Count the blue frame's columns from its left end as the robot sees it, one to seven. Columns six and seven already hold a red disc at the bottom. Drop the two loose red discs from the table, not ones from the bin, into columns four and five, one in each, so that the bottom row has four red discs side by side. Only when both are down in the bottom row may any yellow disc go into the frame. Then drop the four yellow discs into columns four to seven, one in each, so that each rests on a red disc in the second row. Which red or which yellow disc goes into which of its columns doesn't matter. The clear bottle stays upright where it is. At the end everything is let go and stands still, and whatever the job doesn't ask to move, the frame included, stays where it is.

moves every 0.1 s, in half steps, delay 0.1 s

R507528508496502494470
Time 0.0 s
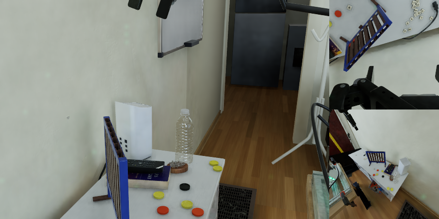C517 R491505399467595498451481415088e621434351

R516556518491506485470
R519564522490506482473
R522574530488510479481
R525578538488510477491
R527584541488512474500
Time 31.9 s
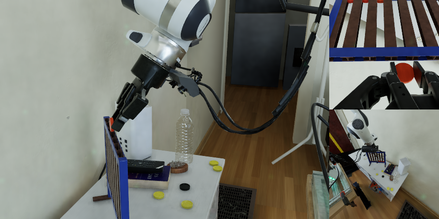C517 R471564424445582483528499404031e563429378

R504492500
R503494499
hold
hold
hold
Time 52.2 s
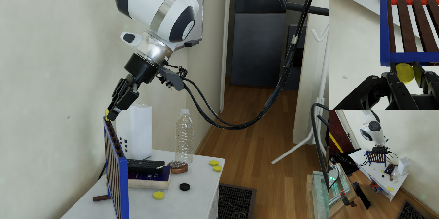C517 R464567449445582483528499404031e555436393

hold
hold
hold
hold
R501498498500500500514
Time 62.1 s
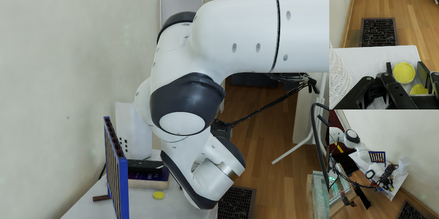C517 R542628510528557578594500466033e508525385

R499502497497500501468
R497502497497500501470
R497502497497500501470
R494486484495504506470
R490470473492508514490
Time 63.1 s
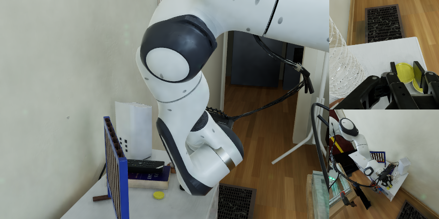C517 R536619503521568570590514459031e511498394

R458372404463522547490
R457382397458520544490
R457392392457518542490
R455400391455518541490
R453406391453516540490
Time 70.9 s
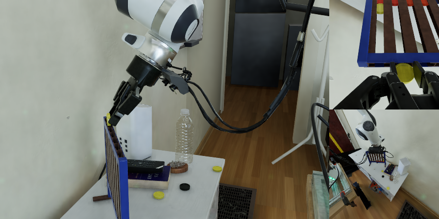C517 R466567440445582484528500404031e556434387

R500500500500500500514
R500498500500500500514
R500498500500500500514
R500500500500500500508
R514500508506498496500
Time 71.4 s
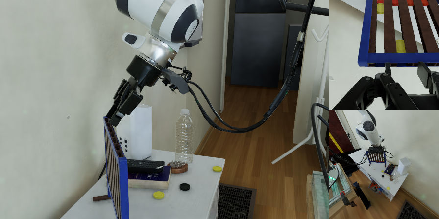C517 R466567440445582484528500404045e556434387

R527498517510496492500
R549510531520492485500
R568522538525488479500
R564522529520490481500
R571530528519490478500
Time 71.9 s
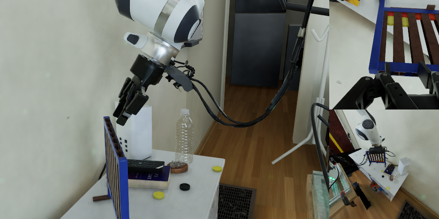C517 R472569447452587492531509405045e556434387

R575538532522490475500
R574540532521490474500
R575546534521490472500
R574550536522490471500
R568548533520492470500
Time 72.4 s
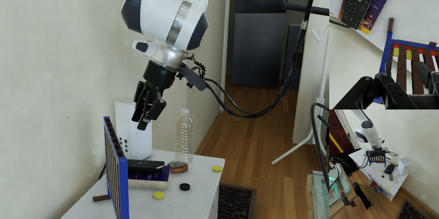C517 R483575454463593501539516409045e555434388

R568552533520492470500
R568554533521492468500
R565550532520492470500
R566552534520492470500
R567552537521492468500
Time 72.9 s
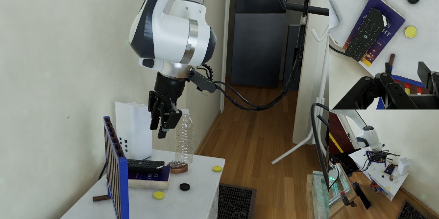C517 R496585462481597513549521415045e549438391

R561548535519492469500
R562550537519492469500
R563552540521492468500
R557546539520492470500
R557548544521492468500
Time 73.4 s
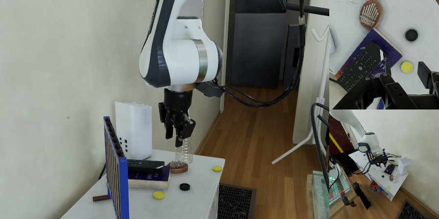C517 R507593468496598521557520420045e540444391

R557548548524492467500
R549542547522492471500
R551544552523490469500
R554546555525490465500
R545536551522492471500
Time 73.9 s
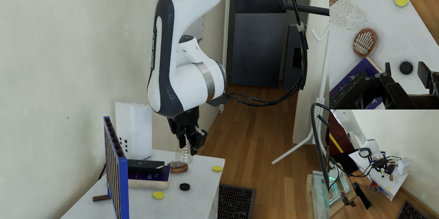C517 R519603475514593533566516427045e526456388

R545540556526490468500
R548542559527488464500
R539532553525490470500
R542534557528490469500
R544536562531488466500
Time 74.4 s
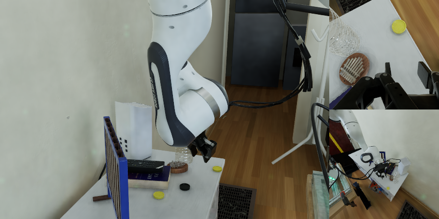C517 R528611481527586543573511432045e514471384

R534524555526490472500
R533522557529490471500
R527518556528490473500
R523514555527490475500
R514506546522492481500
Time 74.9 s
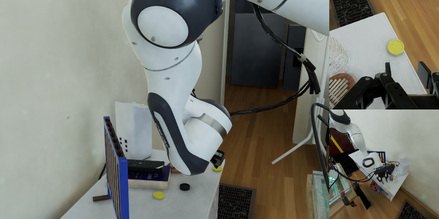C517 R538620488540574555578503438045e505493377

R509502542521494483500
R504496539520494485500
R503492537519496487500
R500490533518498489500
R500490529518498490500
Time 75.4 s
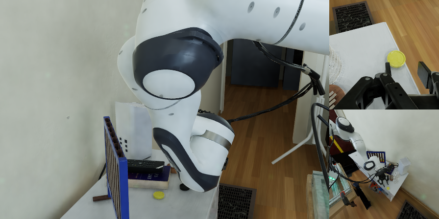C517 R542624493544565562581500442045e504508373

R499488526515500491500e500546471
R499488526515500491500e501542474
R499486526515500491500
R496482522512500492500
R492478518511500496500
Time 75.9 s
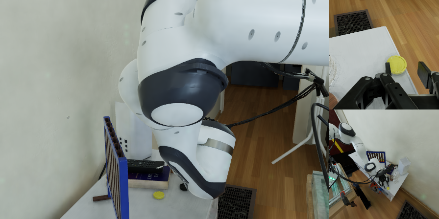C517 R544626495546560565582499443045e504515370

R487476514508502497500
R486474511507502499500
R486472511507502499500
R487474509507502499500
R488478508505502498500
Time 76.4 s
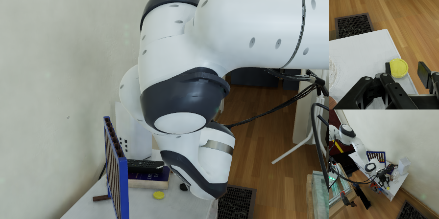C517 R544626496546559566582499443045e504517369

R492486503
R497494501
hold
R504502500
R504502500
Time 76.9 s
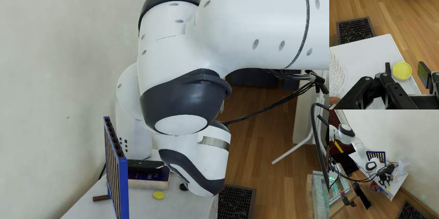C517 R542623497547557567582500443045e504517368

hold
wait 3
R504504506
R506508511
R508516512
R507520514
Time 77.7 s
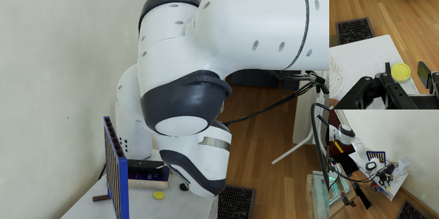C517 R543623497548557567582499442045e504518368

R502524514
R499526511
R497528507
R496526505
R497526503
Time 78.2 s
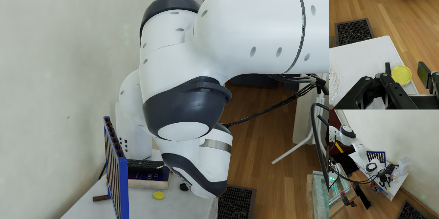C517 R544626499548556567582499442045e504520369

R497522503
R497520503
R497518501
R497516501
R497516501
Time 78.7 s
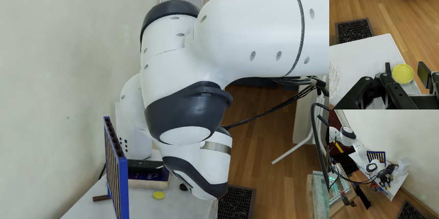C517 R544627499548556568582499443045e505522370

R497514501
R497512501
R497508501
R497504501
hold
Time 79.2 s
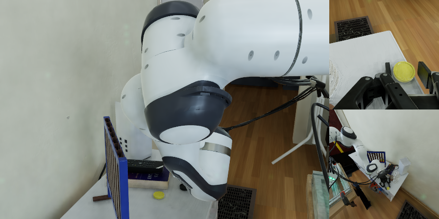C517 R544628499548557567582499442045e505522371

hold
R498500499499498502460
R498498499499498502460
R501498498499500502460
R504500495500500500468
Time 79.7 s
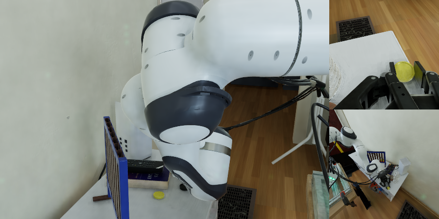C517 R543628500547557567582500443032e505522371

R504500495500500500470
R504500495500500500470
R495486487495504506470
R487472481490506513490
R470448464482510525490
R458426452473514534490
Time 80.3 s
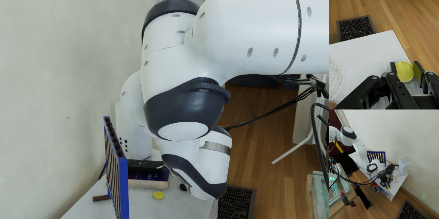C517 R542628499546559567582502442030e505518372

R445408437466516540490
R437400427462516544490
R429398415459514547490
R426400407459514547490
R424400397459512547490
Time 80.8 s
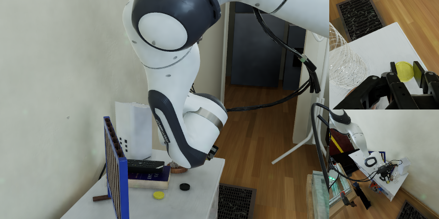C517 R530612493533578553573514433030e510484381

R424402392458510544490
R422404387458508544490e645300529
R421406385458506544490e657320523
R419404384459506545490
R421402385460506543490
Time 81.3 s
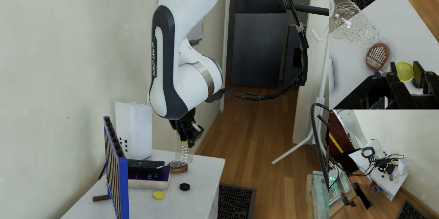C517 R514596480511593534561520424030e529453387

R420404382461506542490
R421406380461506542490
R422414378461506542490
R423418379462506540490
R433432388464504536490
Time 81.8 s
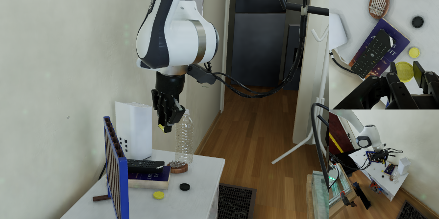C517 R495579465485598515548521415030e549437387

R441444394466504531490
R451456405470502526490
R453464406471502524490
R451468405470504526490
R455472411472502522490
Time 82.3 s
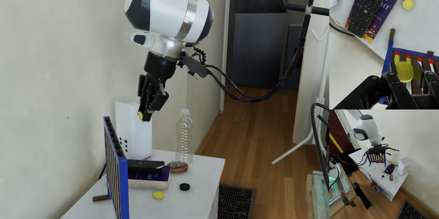C517 R484569454468595503540516410030e558432384

R454476413472502522490
R457480416475502521490
R459486422475502521490
R465490431479502517490
R471498438480500515490
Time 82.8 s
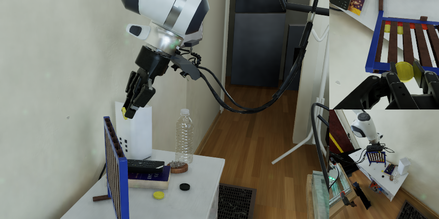C517 R474563443454589493531508405030e560430381

R478504443483500512490
R479506449486498511490
R482508452487498509490
R486510454487496509490
R486512454487496509490
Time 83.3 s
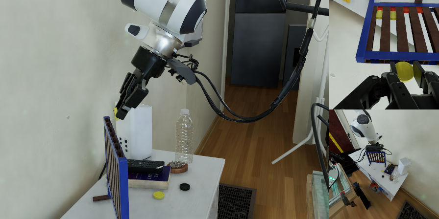C517 R470562438449585489527504404030e560430381

R487514457490496508490
R488514459490496507490
R491516463491494505490
R496516465492494503490
R499518469495494502490
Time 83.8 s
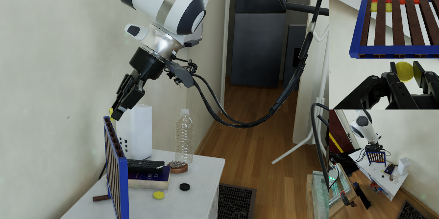C517 R469562436445583488525502403030e560430381

R498518471495494502490
R500518471495494502490
R500518471495492502490
R502516477496494500490
R501512483
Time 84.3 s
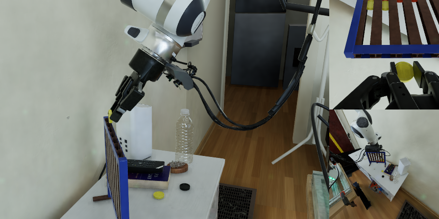C517 R468563434445582485527501404030e560430381

R501506489
R500502496
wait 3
R500500500
R500504500
R500506500
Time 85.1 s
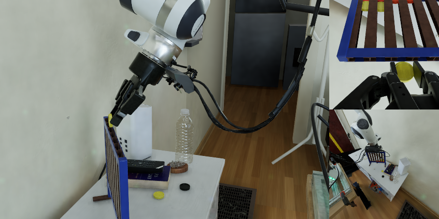C517 R468564432445582484528500404030e559431381

R500508500
R502510501
R502512501
R501514503
R501514503
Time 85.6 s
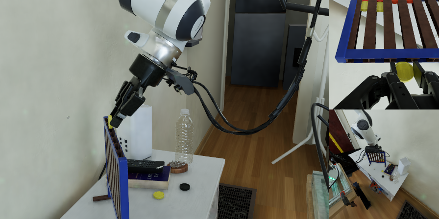C517 R468565432445582484528500404030e559431381

R501510503
R500508504
R498504504
R497502505
R497502505
R497502505
R497502505
R497502505
R497502505
R497500505
R498500504
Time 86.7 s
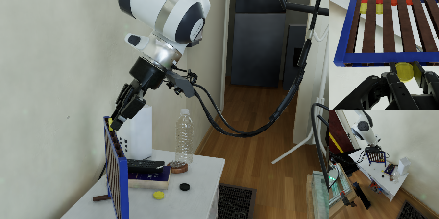C517 R469567432445582483528500404030e558431382

hold
hold
hold
hold
R502500501500500500514
R502500501500500500514
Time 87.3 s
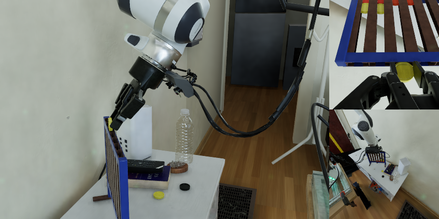C517 R468566432445582484528500404030e557431382

R502500501500500500514
R500500500500500500508
R510486502512494492500
R519472507523488484500
R532458508531482477500
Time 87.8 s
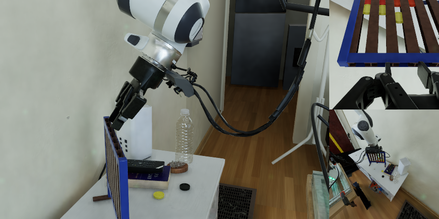C517 R469567434448584487530504405044e559431381

R540446503532480473500
R555446499532480473500
R570454497530480472500
R582474498531480470515
R589490499529478469515
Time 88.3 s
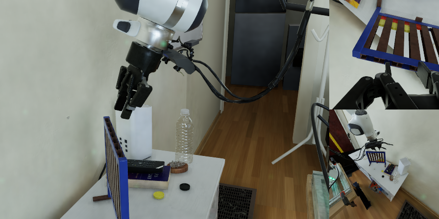C517 R475560438465594500547518414047e564428378

R587510498529478469512
R585526502528476469500
R580540504528476469500
R574548506527474470500
R567556508527472470500
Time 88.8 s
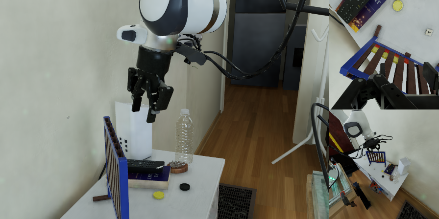C517 R487564439482598512565521427059e568427377

R559564510526472472500
R551572513523470473500
R547578513522470475500
R541580517522470475500
R536582518523468478500
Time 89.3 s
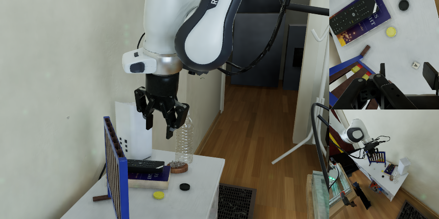C517 R497576440496596526583518447059e562430381

R523582522523468480500
R516584523524466480500
R508584526524466482500
R504586526525466485500
R499588530526466488500
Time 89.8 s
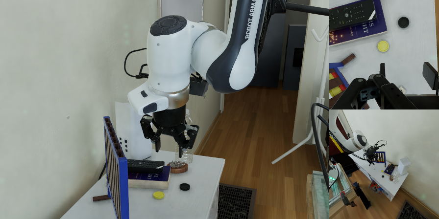C517 R502590443502592540595511471059e550436386

R497588531528466491500
R491590533530466492500
R487590538534466493500
R476586537537466495500e425578520
R469582534538466500500e430578518
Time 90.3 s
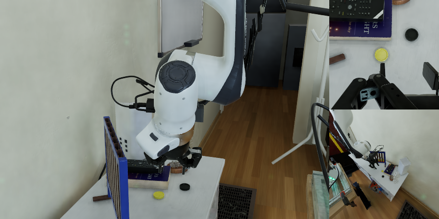C517 R504607448497582558600504499059e532449389

R471560524527476504500
R472552522523480506500
R474540528525482507500
R472534527525482507500
R477528516518486508500
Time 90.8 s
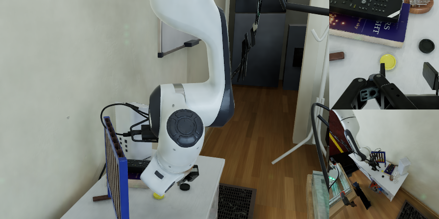C517 R501617453490570571599500515059e523460389

R475526511516488509500
R473520510516488509500
R473516510516490509500
R474516508513490510500
R475516506513490510500
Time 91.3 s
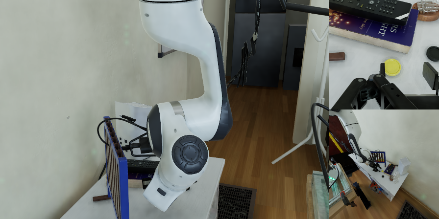C517 R498621455485563576598497521059e518466388

R477516507513490510500
R479516503511492509500
R482512501507494510500
R483506499502496510500
R486502498499496511500
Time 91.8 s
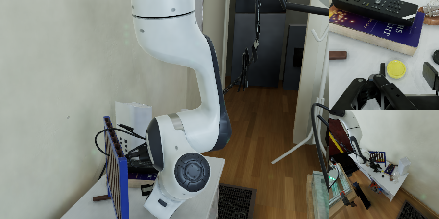C517 R497624456483558579597495525059e515470387

R487498499499498511500
R487498499499498511500
R489496499499498511500
R492498498500498509500
R496500498499500506500
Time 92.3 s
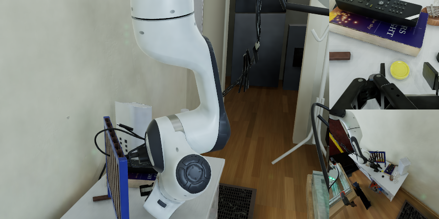C517 R495623456479557579597499526059e515471387

hold
R505500498
R506498501
R506498501
R504498502
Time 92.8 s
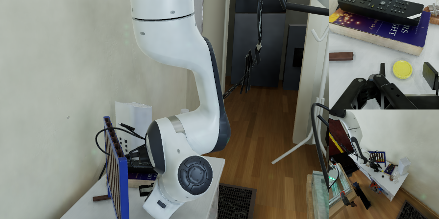C517 R495624456479557579597500526059e515471388

hold
R498496499
R499496497
R498496499
R498496499
R500496500
R500496500
R497500507
R495504515
R495504515
R494510517
R494516517
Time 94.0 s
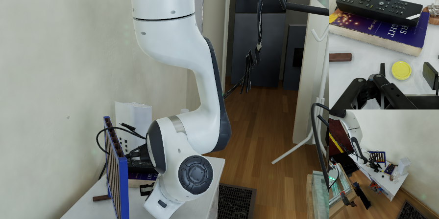C517 R495624456479557579597500526059e515471388

R494522517
R495528515
R494532513
R496534509
R495534506
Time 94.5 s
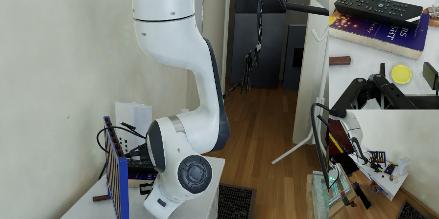C517 R495625458479557580597500525059e515472389

R495532506
R495528506
R495526506498500499486
R496524505500500500486
R497522505500500500488
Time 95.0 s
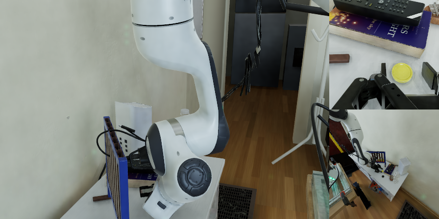C517 R495626458479557579597500526047e514474390

R497522505
R497520505
R496518505
R497514503
R497508501
